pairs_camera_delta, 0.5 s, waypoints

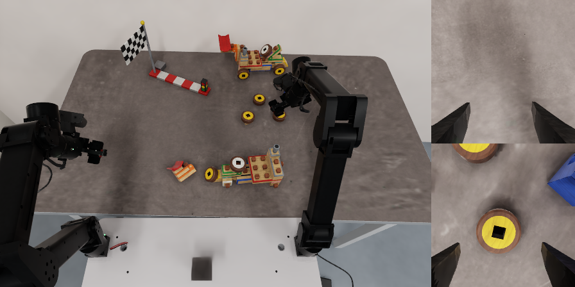R 259 -128 989, -11 30 95, 88 -40 23, 75. L -361 23 757, 8 12 99, 98 17 -10, 56. Camera 836, 1 -52 -86

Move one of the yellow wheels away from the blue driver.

R: position x=-5 y=+7 z=+13 rotation rx=-0.2 ry=+4.2 rz=+8.3 grip=+1 | L: position x=+0 y=+0 z=+0 grip=+1
